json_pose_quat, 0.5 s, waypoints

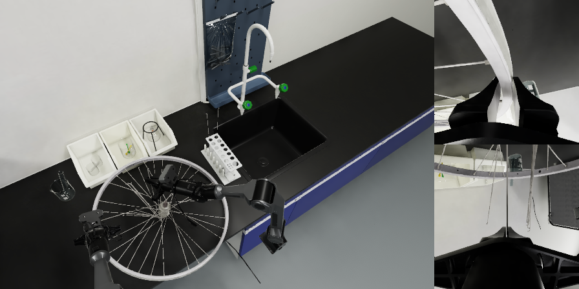R 412 38 244, 78 63 -6, -61 78 14, 1. L 377 304 133, 61 7 -79, 13 97 19, 14. Camera -236 142 1235, 51 -34 -79, -56 -83 0
{"right": {"position": [0.412, 0.038, 0.244], "rotation": [0.628, -0.193, 0.703, 0.273], "gripper": 0.001}, "left": {"position": [0.377, 0.304, 0.133], "rotation": [0.316, 0.091, 0.942, 0.069], "gripper": 0.014}}

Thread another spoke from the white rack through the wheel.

{"right": {"position": [0.413, 0.045, 0.215], "rotation": [0.599, -0.204, 0.727, 0.265], "gripper": 0.000}, "left": {"position": [0.378, 0.303, 0.134], "rotation": [0.318, 0.087, 0.942, 0.065], "gripper": 0.009}}
